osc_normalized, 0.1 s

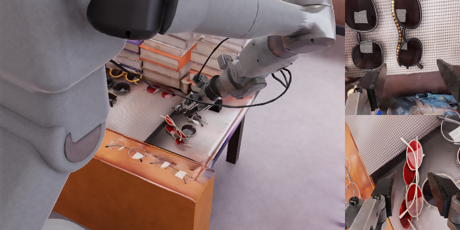R 447 -24 73, -10 62 -78, 82 -39 -42, 40. L 436 350 92, 0 1 -100, -100 -7 0, 59. Camera -392 -536 864, 65 43 -63, 55 -83 1

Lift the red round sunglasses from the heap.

[-0.008, 0.060, -0.069, 0.004, 0.007, -0.007, 0.23, 0.000, 0.000, 0.000, 0.000, 0.000, 0.000, -0.19]
